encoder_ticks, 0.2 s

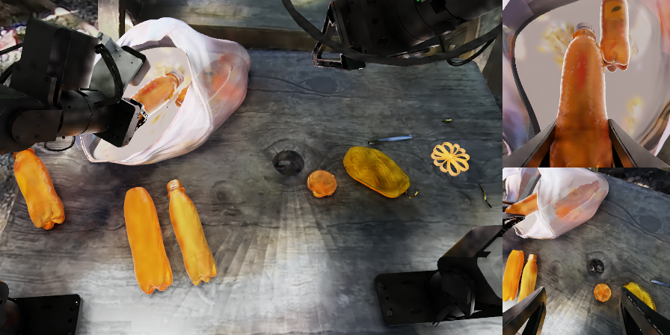R joints 32 68 75 -63 -5 13, 237 -141 268, 43 38 -82, 41 -89 -20, 65. L joints -29 76 34 -5 -4 7, 308 155 91, 63 -26 -73, -51 -85 -13, 43. Camera -83 -1 550, 51 -7 -86, -7 -100 3
2414,2816,2904,1328,1988,2194,65,1721,2916,2440,1987,2004,2125,43

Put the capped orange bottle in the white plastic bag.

2362,2750,2868,1295,2029,2030,66,1717,2943,2464,1998,1987,2142,31
